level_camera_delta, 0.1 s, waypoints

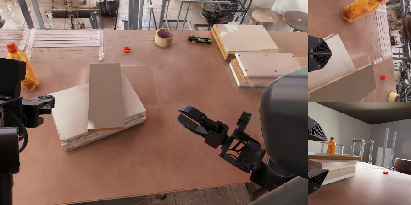R 161 615 422, -80 5 59, 12 99 8, 56. L -250 550 394, 6 65 76, 100 1 -8, 0. Camera 728, 9 80 60, 99 -11 0

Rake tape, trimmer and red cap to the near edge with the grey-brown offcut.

R473506489498499502499 L494499474500499500500
